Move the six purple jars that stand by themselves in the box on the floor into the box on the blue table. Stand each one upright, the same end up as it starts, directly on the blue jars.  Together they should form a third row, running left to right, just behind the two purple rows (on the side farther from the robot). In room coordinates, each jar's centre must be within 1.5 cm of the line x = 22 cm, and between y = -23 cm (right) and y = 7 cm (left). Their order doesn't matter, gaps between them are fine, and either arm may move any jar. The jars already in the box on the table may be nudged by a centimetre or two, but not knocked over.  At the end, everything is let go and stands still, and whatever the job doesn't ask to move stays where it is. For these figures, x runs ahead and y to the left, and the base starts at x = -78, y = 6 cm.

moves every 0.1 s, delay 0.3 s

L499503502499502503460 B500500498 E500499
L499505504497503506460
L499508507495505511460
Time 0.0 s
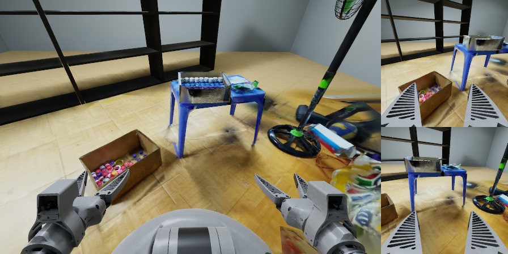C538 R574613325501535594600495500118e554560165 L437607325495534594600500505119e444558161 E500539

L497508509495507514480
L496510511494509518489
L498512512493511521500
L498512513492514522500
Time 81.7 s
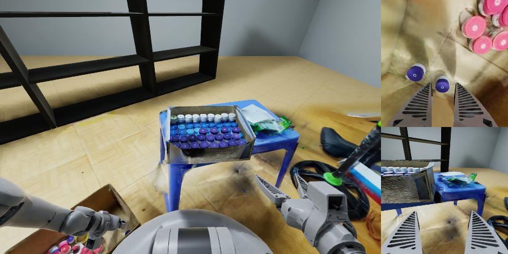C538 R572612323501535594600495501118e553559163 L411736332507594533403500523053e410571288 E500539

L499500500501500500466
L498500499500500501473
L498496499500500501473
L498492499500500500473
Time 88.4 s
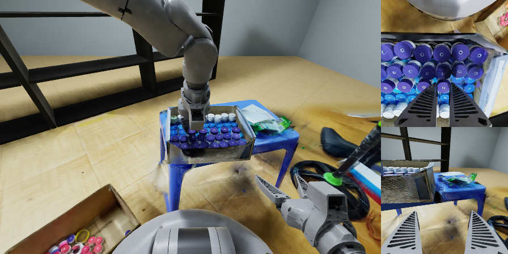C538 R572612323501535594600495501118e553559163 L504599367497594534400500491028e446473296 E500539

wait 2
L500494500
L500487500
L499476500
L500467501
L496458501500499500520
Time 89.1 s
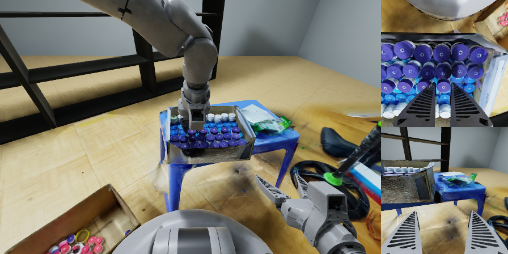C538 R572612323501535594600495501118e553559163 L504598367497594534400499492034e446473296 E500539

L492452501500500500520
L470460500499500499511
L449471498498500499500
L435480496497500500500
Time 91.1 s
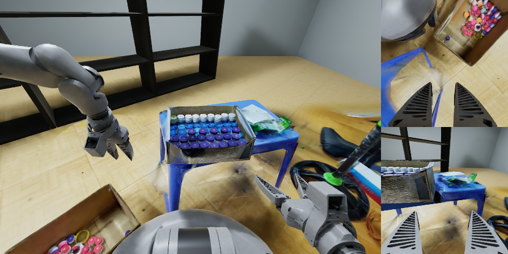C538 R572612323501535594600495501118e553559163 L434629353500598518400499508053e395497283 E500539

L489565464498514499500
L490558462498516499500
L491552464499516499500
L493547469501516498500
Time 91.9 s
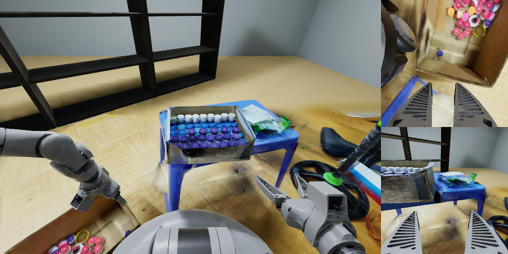C538 R572612323501535594600495501118e553559163 L425676331508598517413499549053e388521281 E500539

L496548484502516497500
L496547486503515497500
L497547487502515496500
L498543489501513497500
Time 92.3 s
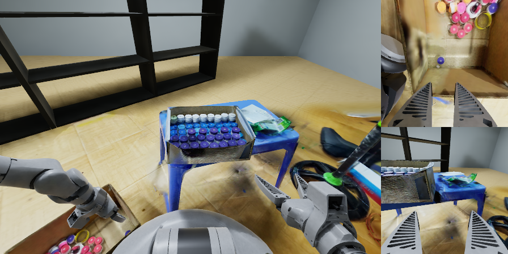C538 R572612323501535594600495501118e553559163 L423694324515597518427499568053e390531284 E500539

L499538494502512497500
L501531496502510497500e512533501
L499526496501508498500
L498522494500506498500
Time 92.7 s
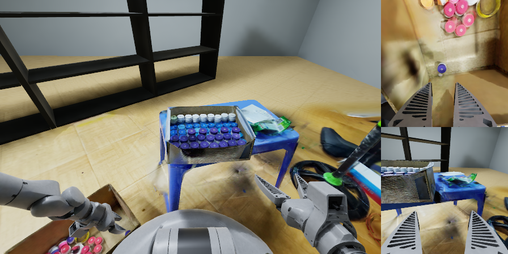C538 R572612323501535594600495501118e553559163 L422711321524596517442499582053e395545288 E500539

L500517497501505498500
L501512499501504499500
L500509500
L501505502
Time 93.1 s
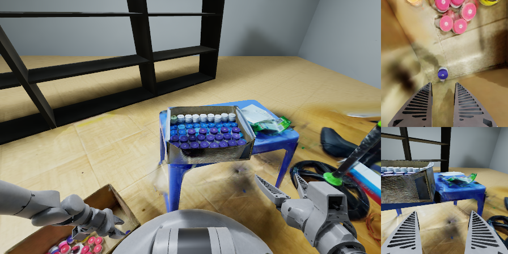C538 R572612323501535594600495501118e553559163 L422721320529594516452500588053e399556288 E500539

L501502502
L501500503
L500499505
L500499505
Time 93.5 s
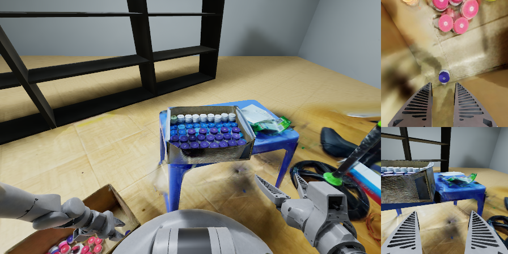C538 R572612323501535594600495501118e553559163 L422724318530594515454500589053e402560288 E500539

L500499504
L500499502
hold
hold
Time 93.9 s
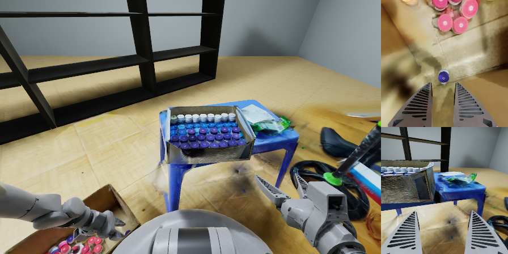C538 R572612323501535594600495501118e553559163 L422724319530594516454500589053e402560288 E500539

L501504502
L502508502
L503513500
L503516499
L503518498
L502519497
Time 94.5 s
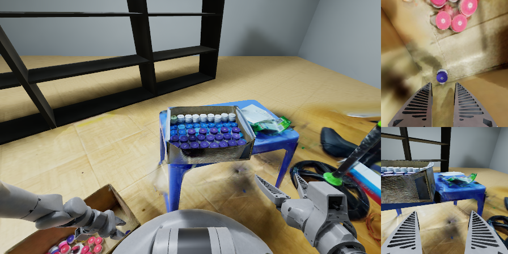C538 R572612323501535594600495501118e553559163 L422726321530594516454499589053e404562288 E500539

L502517496
L501514496
L501510497
L501507497
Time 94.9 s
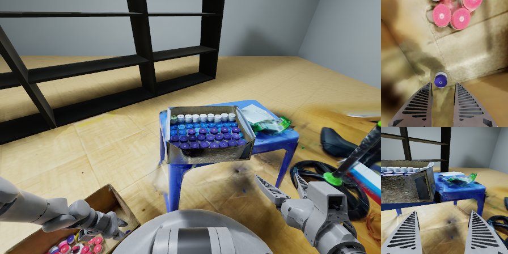C538 R572612323501535594600495501118e553559163 L423732321530594517454499589053e409569288 E500539

L501504498
L501502499
hold
hold
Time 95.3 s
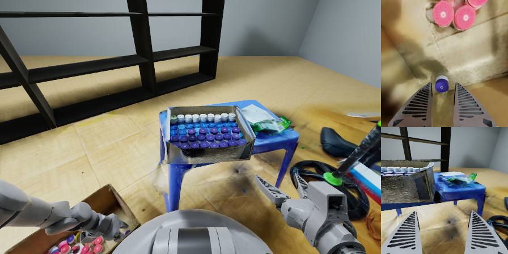C538 R572612323501535594600495501118e553559163 L423735321530594516454499589053e412574287 E500539

hold
hold
L500500500500501500460
L500500500500501500460
L499500499500500500466
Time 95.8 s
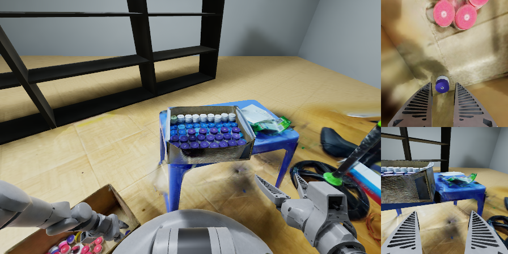C538 R572612323501535594600495501118e553559163 L423736320530594516454499589053e412574287 E500539

L499500499500500500473
L499497499500500500473
L498494499500499500473
L494491500500498501490
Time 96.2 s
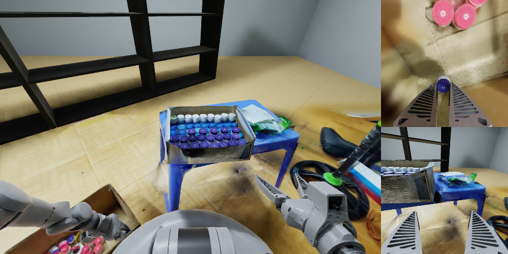C538 R572612323501535594600495501118e553559163 L423736321530594516454499589027e412574287 E500539

L492489501500497502490
L492485502499497502490
L492482502499496502490
L490477504500494503490
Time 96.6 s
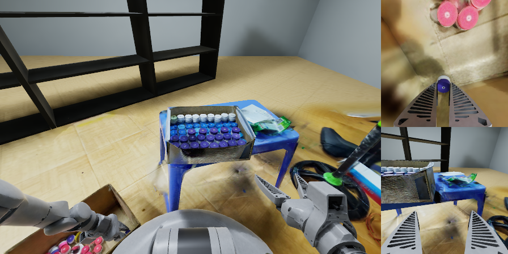C538 R572612323501535594600495501118e553559163 L424733320530594516452500588027e409570287 E500539

L489472503500493503490
L489467505499492503490
L488464506499492503490
L489460508499490503490
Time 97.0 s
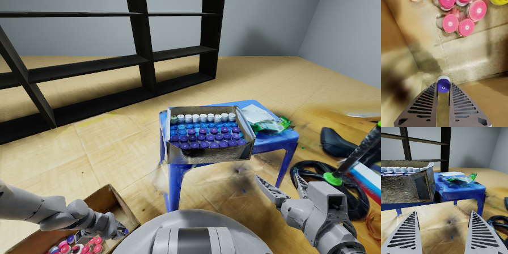C538 R572612323501535594600495501118e553559163 L421726319526595516447500585027e403561288 E500539

L489457509499488503490
L490453510499487503490
L491452511499487503490e477463477
L494450514499486503490
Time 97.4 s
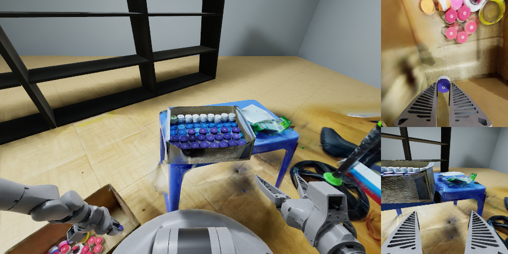C538 R572612323501535594600495501118e553559163 L418712319520597516437501577027e394546286 E500539

L496449514498485503490
L500446519498484502490
L503444524499483502490
L508448526499484502490
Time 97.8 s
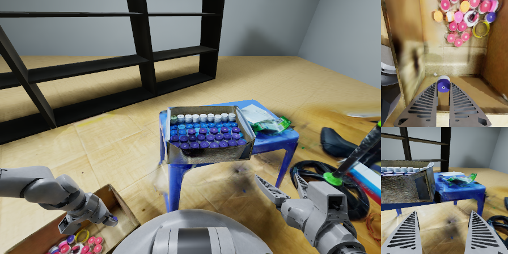C538 R572612323501535594600495501118e553559163 L415694322513598516423500564027e386532278 E500539

L512453526499485502490
L515456528499485501490
L518457529500486501490
L517453530500486502490
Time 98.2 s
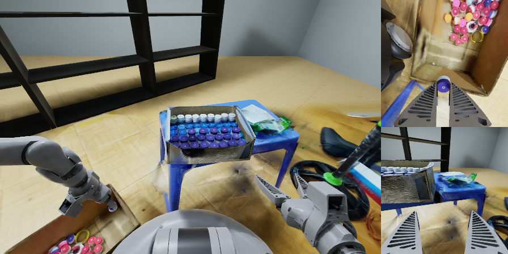C538 R572612323501535594600495501118e553559163 L418673330507599515410500543027e384522275 E500539

L518448530500487501490
L518441530501488501490
L518437528502488501490
L518434526503490501490
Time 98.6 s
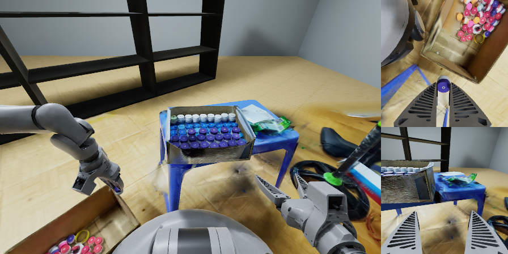C538 R572612323501535594600495501118e553559163 L426655341504599514402501522027e387514279 E500539

L517432526503492501490
L517430522504494501490
L514430520504495501490e505477494
L516430517504496500490e506476494
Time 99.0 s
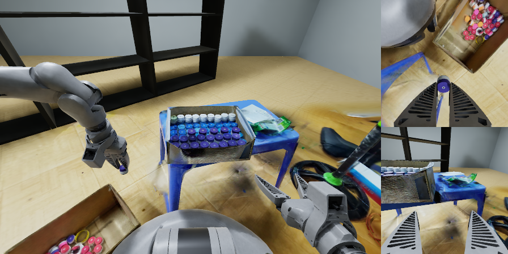C538 R572612323501535594600495501118e553559163 L434631350501599515400500506027e391504281 E500539

L515434512503496500490
L521433514505496501490
L526433516506496501490
L537442515505496501490
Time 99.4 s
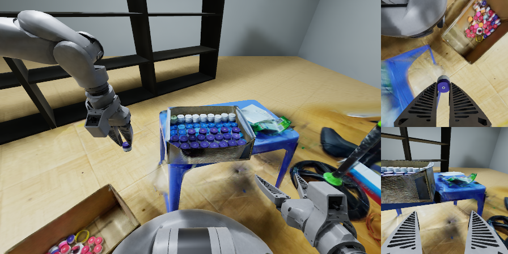C538 R572612323501535594600495501118e553559163 L441604356500598518400500498027e394494280 E500539

L546449515506495501490e537461504
L556470511506496501490e542465508
L563484510506497502490
L560501505504498502490
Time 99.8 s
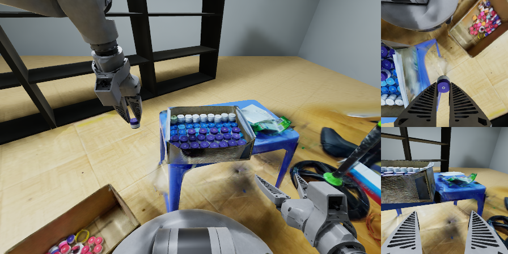C538 R572612323501535594600495501118e553559163 L454580361498597524400500492027e403482280 E500539

L556509503504499501490
L545515501
L538517500502499501490e539489507
L526517501e534489502
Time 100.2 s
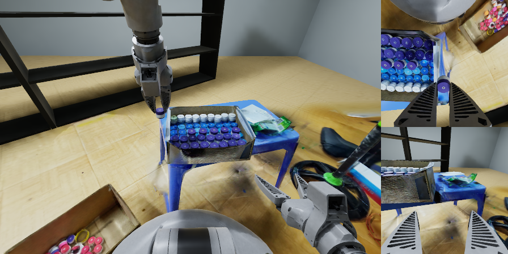C538 R572612323501535594600495501118e553559163 L477575366496595531401500487027e419472285 E500539

L516512503
L507507502
L501503500
hold
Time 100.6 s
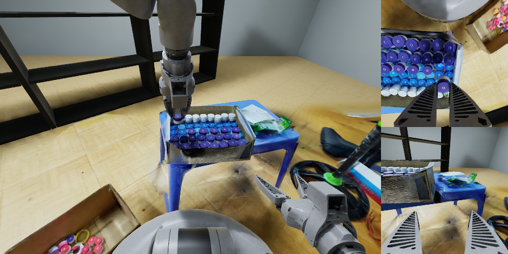C538 R572612323501535594600495501118e553559163 L491581366495594533401499486027e431469289 E500539

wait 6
L501506500
L501512500
L500519499
L500522499e508501503
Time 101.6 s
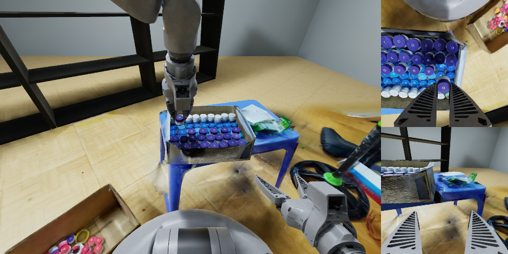C538 R572612323501535594600495501118e553559163 L492583367494594533401499486027e434469290 E500539

L501524498e510501503
L502521499
L501519499
L500518499
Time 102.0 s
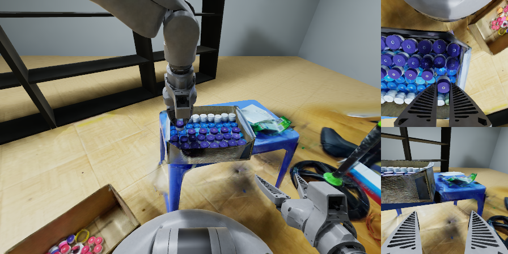C538 R572612323501535594600495501118e553559163 L492590367495594533401500485027e435471292 E500539

L500513499
L499510499
L500506499
L500503499
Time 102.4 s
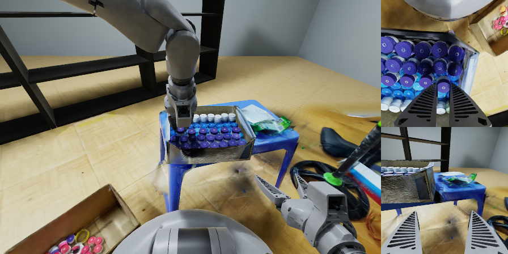C538 R572612323501535594600495501118e553559163 L493597367495594533401500485027e437472294 E500539

hold
hold
L500501500500501500514
L500501500500501500508
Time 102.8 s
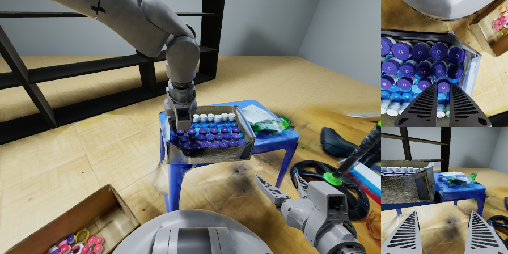C538 R572612323501535594600495501118e553559163 L493598366494594533401499485027e437473294 E500539

L500501500500500500507
hold
hold
hold
L500493500
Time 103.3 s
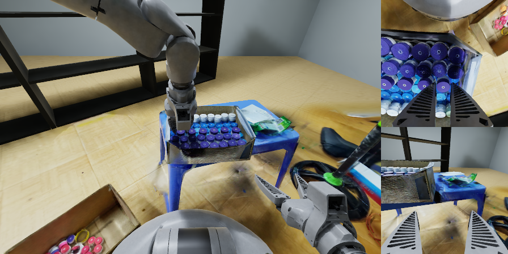C538 R572612323501535594600495501118e553559163 L493599366495594533401499486034e437473294 E500539

L500487500
L500476500
L500467501
L500458501501500500521
L501452501501500500521
L501453501500500499511
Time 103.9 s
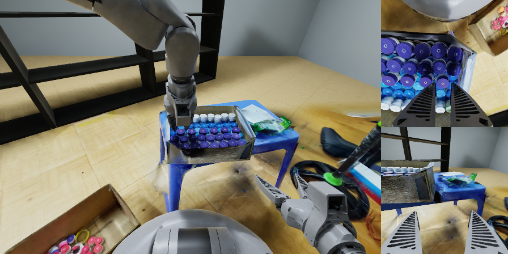C538 R572612323501535594600495501118e553559163 L492593366494594533401499486034e436471292 E500539

L500457500
L499467498e507482481
L499473497e510482480
L501482500
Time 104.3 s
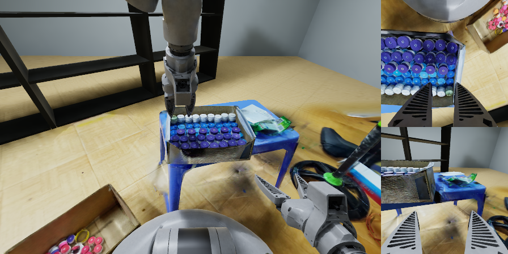C538 R572612323501535594600495501118e553559163 L492577366495594533401499486053e435466287 E500539

L502492501
L501498499
L501498499
hold
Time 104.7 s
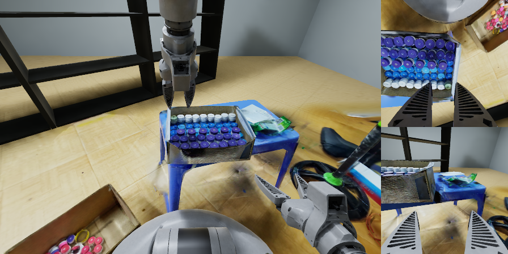C538 R572612323501535594600495501118e553559163 L492569365495594533401499486053e437461282 E500539

hold
hold
hold
hold
